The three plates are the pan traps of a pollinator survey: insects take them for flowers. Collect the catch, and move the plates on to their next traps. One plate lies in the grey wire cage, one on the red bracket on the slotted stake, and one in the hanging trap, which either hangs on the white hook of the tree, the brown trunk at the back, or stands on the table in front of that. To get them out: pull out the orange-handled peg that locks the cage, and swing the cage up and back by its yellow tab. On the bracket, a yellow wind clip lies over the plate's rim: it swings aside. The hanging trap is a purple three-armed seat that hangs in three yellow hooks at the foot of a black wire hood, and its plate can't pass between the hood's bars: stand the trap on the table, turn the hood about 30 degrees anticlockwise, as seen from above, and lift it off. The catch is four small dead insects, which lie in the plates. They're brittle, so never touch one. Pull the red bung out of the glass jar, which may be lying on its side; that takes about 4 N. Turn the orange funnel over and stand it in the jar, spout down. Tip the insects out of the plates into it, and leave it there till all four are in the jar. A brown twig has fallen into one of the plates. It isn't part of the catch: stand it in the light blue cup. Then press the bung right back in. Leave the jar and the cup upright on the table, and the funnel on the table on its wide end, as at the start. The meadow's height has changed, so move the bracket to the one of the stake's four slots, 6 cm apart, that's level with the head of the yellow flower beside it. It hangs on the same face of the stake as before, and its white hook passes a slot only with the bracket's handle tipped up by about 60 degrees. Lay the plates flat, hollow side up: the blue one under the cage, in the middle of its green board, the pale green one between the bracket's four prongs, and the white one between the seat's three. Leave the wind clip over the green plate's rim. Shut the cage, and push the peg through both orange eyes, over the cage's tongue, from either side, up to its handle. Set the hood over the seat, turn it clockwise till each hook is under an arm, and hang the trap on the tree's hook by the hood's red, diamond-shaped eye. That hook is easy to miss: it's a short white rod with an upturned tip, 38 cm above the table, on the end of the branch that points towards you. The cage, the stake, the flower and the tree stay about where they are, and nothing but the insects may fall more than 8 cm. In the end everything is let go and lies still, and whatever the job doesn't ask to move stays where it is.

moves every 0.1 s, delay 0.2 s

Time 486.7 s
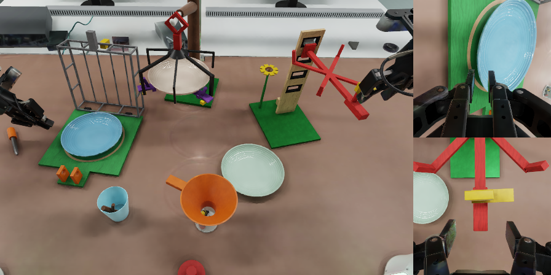C549 R604599370493596528597501524058e627534232 L383661400568573502573432498017e368523325

hold
hold
R499498500
R499498500
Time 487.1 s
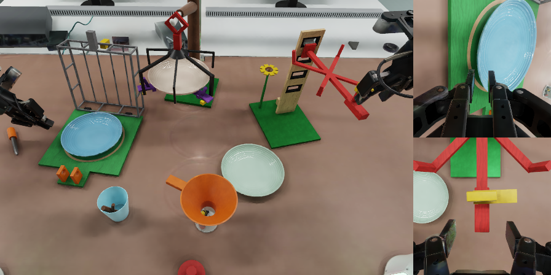C549 R604600370493596527597500524058e627534233 L383661400568573502573432498017e368523325

R499498500
R499498500
R499498501
R499498501
R499498501
R499504502
R499510503
R499517504
R500522504
R502519502
R502519501
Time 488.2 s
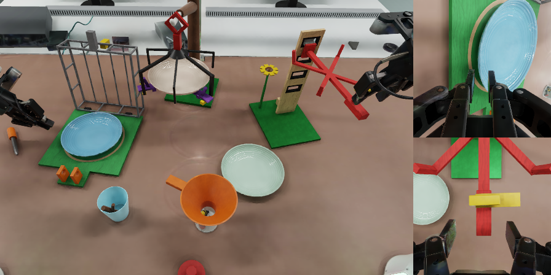C549 R603601371493596527597500524058e627533234 L383661400568573502573432498017e368523325

R502517501
R502516501
R502514500
R502513500
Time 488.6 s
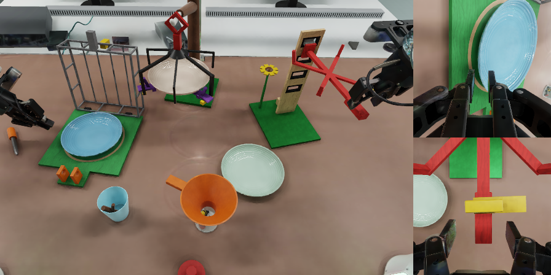C549 R603606372493596527597501524058e627531236 L383661400568573502573432498017e368523325

R502512500
R501513500
R501513500
R502511499
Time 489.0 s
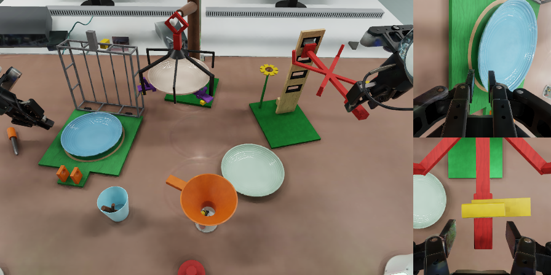C549 R603609373493596527597501524058e627530237 L383661400568573502573432498017e368523325

R502508498
R502506498
R502504498
R502504498
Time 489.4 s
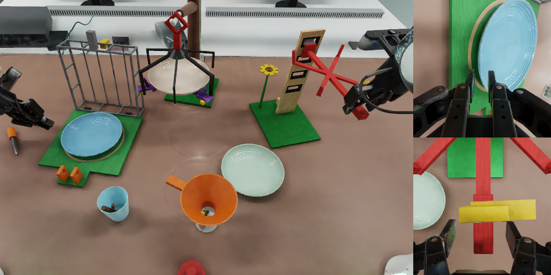C549 R603611373493596527597501524058e627529238 L383661400568573502573432498017e368523325

R502504498
R502504498
R502504498
R502503498
R502502499
R502500499
hold
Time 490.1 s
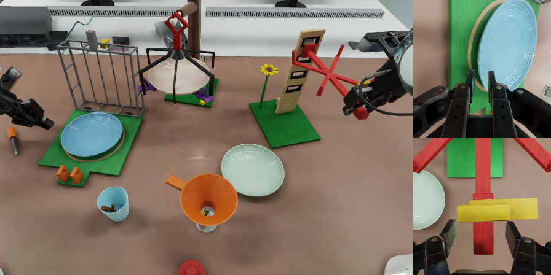C549 R603612373493596527597501524058e627529238 L383661400568573502573432498017e368523325

hold
hold
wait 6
R501499499500499499460
R501499499500499499460
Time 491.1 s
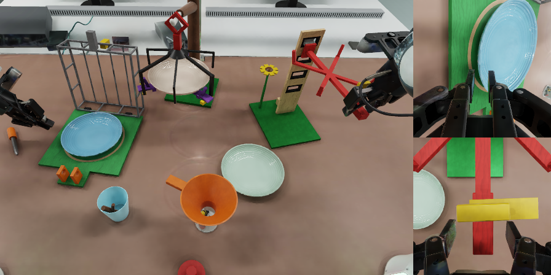C549 R603612373493596527597500524058e627529238 L383661400568573502573432498017e368523325

R501499499500500500460
R501499499500500500460
R501499499500500500473
R501499499500500500478
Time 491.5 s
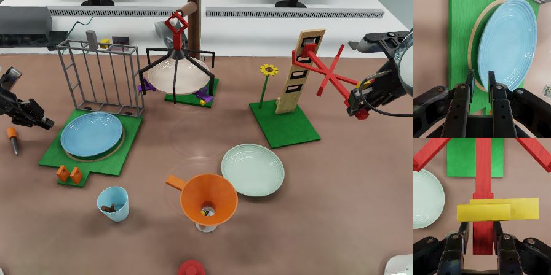C549 R603612373493596527597500525025e627529238 L383661400568573502573432498017e368523325

R501499499500500500478
R501499499500500500478
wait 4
R501491499497500499490
R501484498495500498490
R501474498491500497490
R502467498489500496490
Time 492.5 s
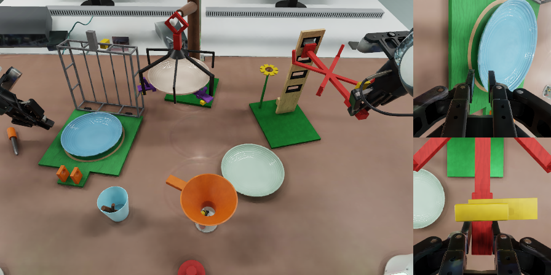C549 R603611373493596526597501525022e627529238 L383661400568573502573432498017e368523325

R504464499488500495490
R505465500487500495490
R505468501488501495490
R504469502489501496490
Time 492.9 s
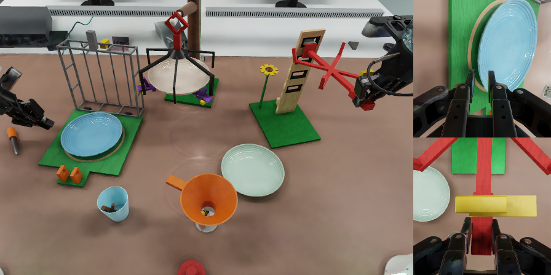C549 R602602372493598521597502525022e626529239 L383661400568573502573432498017e368523325

R503469503492501496490
R503467503493501496490
R503467504495501497490
R503468504496502497490
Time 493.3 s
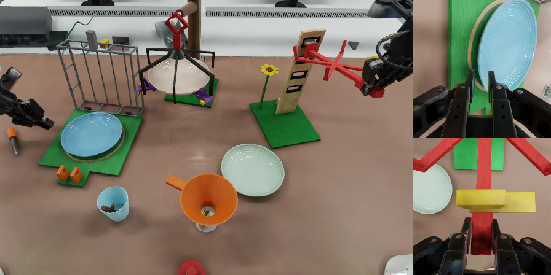C549 R602593372494599515597502526023e624527242 L383661400568573502573432498017e368523325

R503471504496502497490
R503474504496502497490
R503476504496502497490
R504478505496502497490
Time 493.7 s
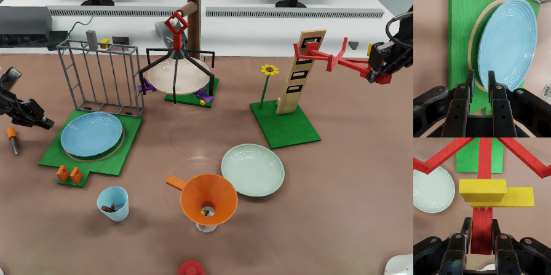C549 R602585372494599516596502526023e624526243 L383661400568573502573432498017e368523325

R504478505496502497490
R504478506496502497490
R504478507496502497490
R503478507496502497490
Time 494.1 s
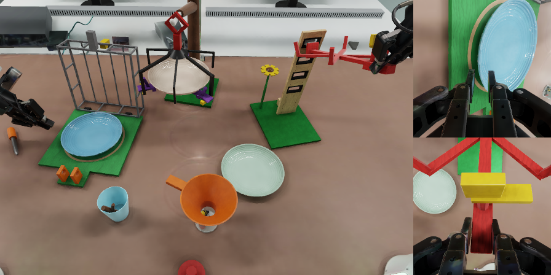C549 R602580373493598517596502527023e624526244 L383661400568573502573432498017e368523325

R503478508496502497490
R503477509496502497490
R503477509496502497490
R503476510496502497490
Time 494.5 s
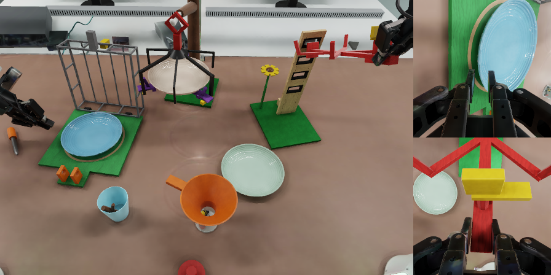C549 R601576375493598517596502527022e624525245 L383661400568573502573432498017e368523325

R503476511495502497490
R503476511496502497490
R502476512496502497490
R502476513496502497490
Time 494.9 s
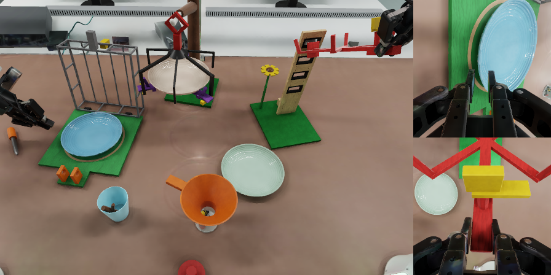C549 R601572376494598517596501527022e624523248 L383661400568573502573432498017e368523325

R502475514496503497490
R502475515497503498490
R502475515497503498490
R502475515497503498490
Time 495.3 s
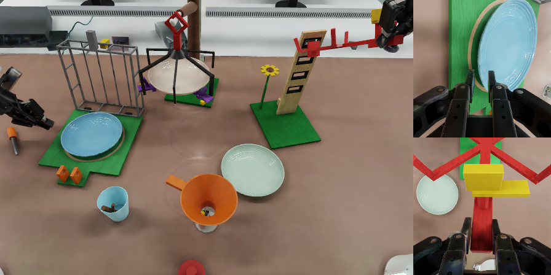C549 R600567378494599516596501527023e624521251 L383661400568573502573432498017e368523325

R502475516497503497490
R501475516497503497490
R501475517497503497490
R501475518497503497490
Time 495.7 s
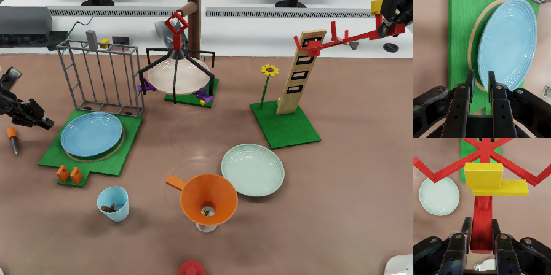C549 R600563380494599516596502527023e624520254 L383661400568573502573432498017e368523325

R501475518498503497490
R501475519498503497490
R501475519498503497490
R500475520498503498490
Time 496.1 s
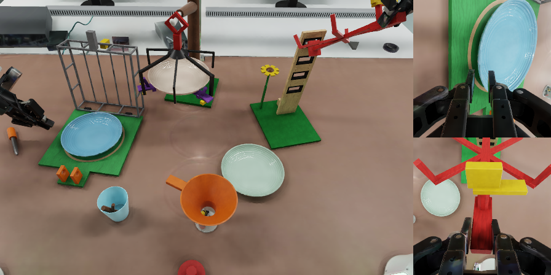C549 R599559383494599515596502527023e625518258 L383661400568573502573432498017e368523325

R500474522497503498490
R499473524497503498490
R498472527495503497490
R498471530494503497490
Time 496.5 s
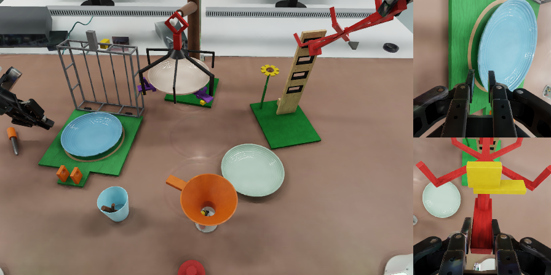C549 R598555386494599515596502527023e625516263 L383661400568573502573432498017e368523325

R497471533491503496490
R497471535488503496490
R498473536487503496490
R499476534487504496490
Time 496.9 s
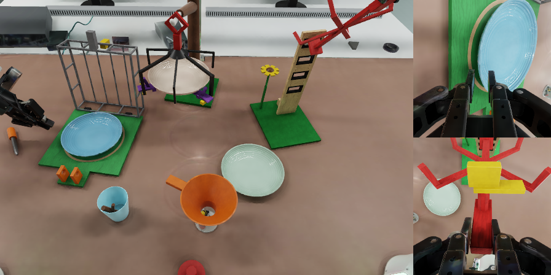C549 R597550390497599510596500528022e626514272 L383661400568573502573432498017e368523325

R500480531488504497490
R501484528490504498490
R503489523493504498490
R504491521494504498490
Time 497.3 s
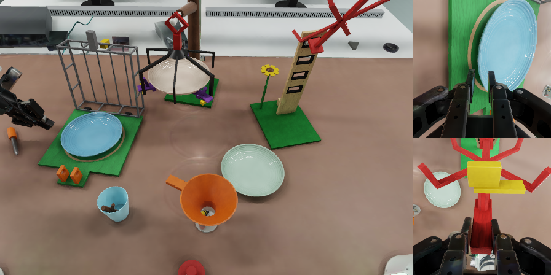C549 R595545396500600499596500528022e628512289 L383661400568573502573432498017e368523325

R503493520494504498490
R503493521494504498490
R503493521493504497490
R503495519494504498490
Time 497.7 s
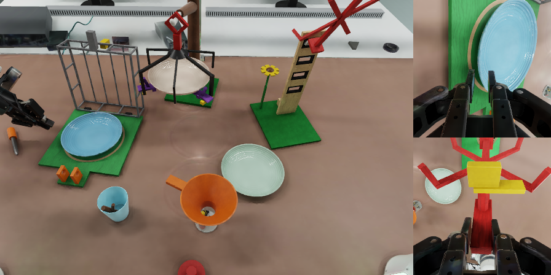C549 R594543398501600494596501528022e629512298 L383661400568573502573432498017e368523325

R504496517495504498490
R505498514497505499490
R504500512497505499490
R504500511498504498490
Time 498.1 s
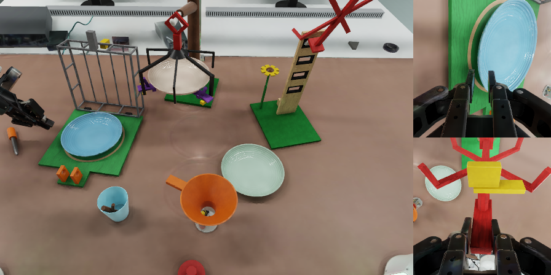C549 R594541401502600490596501528022e630513305 L383661400568573502573432498017e368523325

R504500511498504498490
R504500511498504498490
R504500511498505498490
R504500511498505499490
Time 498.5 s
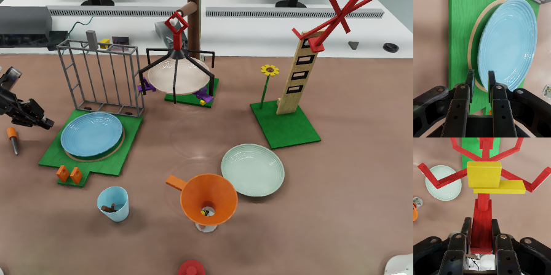C549 R594541401502599490596501528022e630513306 L383661400568573502573432498017e368523325

R504501511498505499490
R505501511498504499490
R505501511498504499490
R505501511498504499490
R505501511498504499490
R505501511498504499490
R505501511498504498490
R505501510499504498490
R504502509
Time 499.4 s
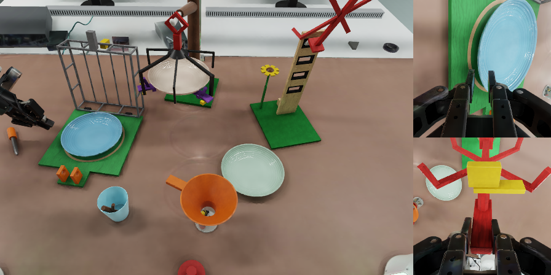C549 R594541401502599489596501527022e630513307 L383661400568573502573432498017e368523325

R503502509
R503503508
R503503508
R503503508
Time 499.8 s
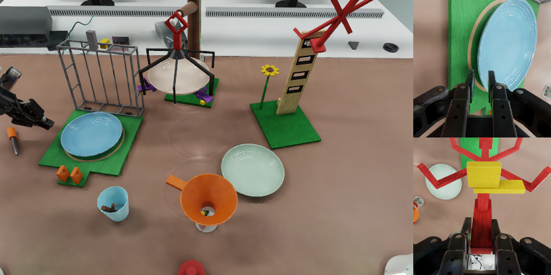C549 R595541402502599487597501526022e630514309 L383661400568573502573432498017e368523325

R503503508
R503503508
R503503508
R502503507
R500503507
R501502506
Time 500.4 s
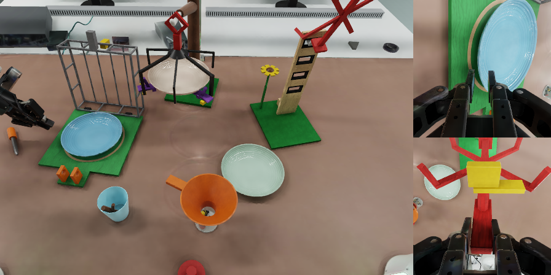C549 R595541402503599487597500525022e630514310 L383661400568573502573432498017e368523325

R501502505
R501501505
R501501504
R501501504
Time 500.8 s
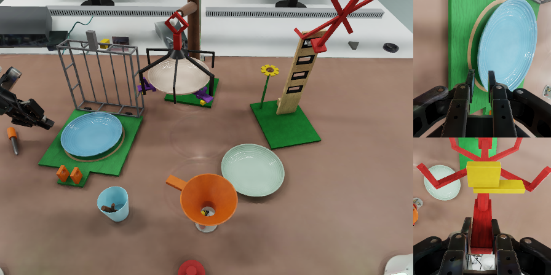C549 R595541402503599487597500525022e630514310 L383661400568573502573432498017e368523325

R501503501500500501490
R502504497
R503505493499501502490
R503506490498501502490
R504508485498501502490
R505509481498502502490
R505509478498502502490
R506508477499501503490
R506508478
R506508480
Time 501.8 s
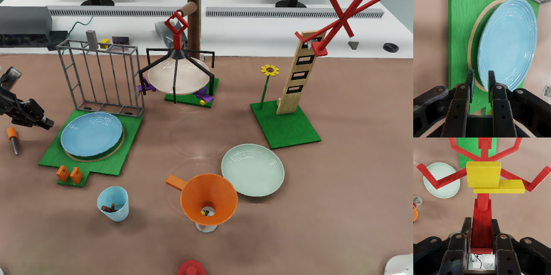C549 R595542400504599486597500524022e630514309 L383661400568573502573432498017e368523325

R506508482500500503490
R505509483501499503490
R504508487501499504490
R503507490501499504490
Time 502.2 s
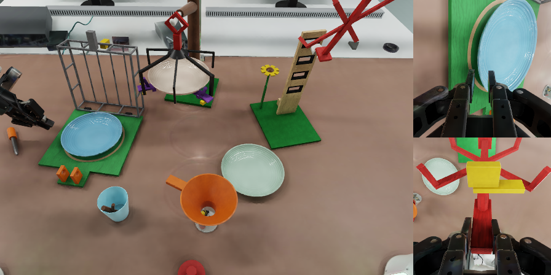C549 R596543396504599484597499523022e630513304 L383661400568573502573432498017e368523325

R503507493501499504490
R503506495501499504490
R503506495501499505490
R503506495501499505490
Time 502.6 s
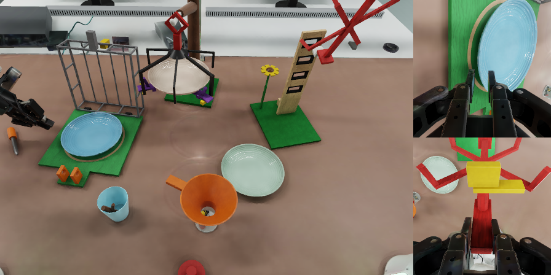C549 R597543394505599484597499522022e629512302 L383661400568573502573432498017e368523325

R503505495501499505490
R502505495502498504490
R502505495502498504490
R502505495501498504490
R502505495501499504490
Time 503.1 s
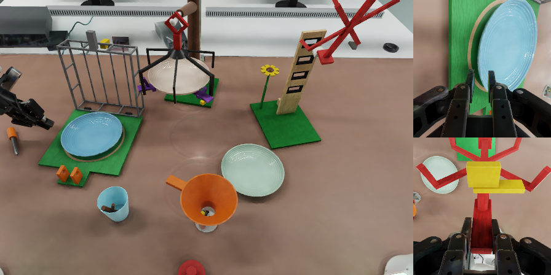C549 R597543395505599484598499522022e629512302 L383661400568573502574432498017e368523325

R502505495501499504490
R502505495501499504490
R502505495501499504490
R504506487501499504490
R506507478501499503490
R507522477
R505537480
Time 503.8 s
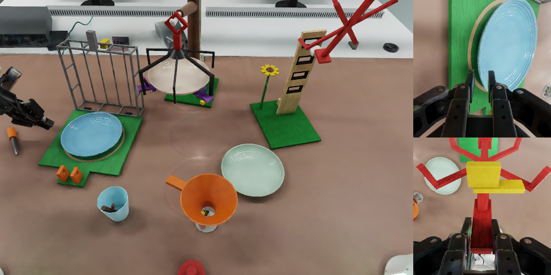C549 R597543394502599485597501523022e629512300 L383661400568573502574432498017e368523325

R504536486
R504544489
R503547491
R503539493
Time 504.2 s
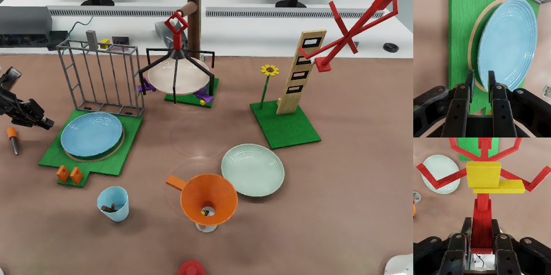C549 R598550390502599486597501523022e628512292 L383661400568573502574432498017e368523325

R503540492
R503537492
R502535492
R502527492
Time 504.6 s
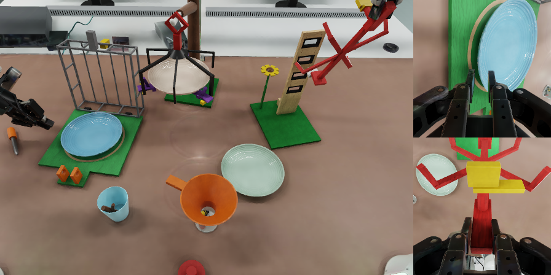C549 R598561390502599486597501523022e627512288 L383661400568573502574432498017e368523325

R500523495
R499519497
R498517499
R498516500
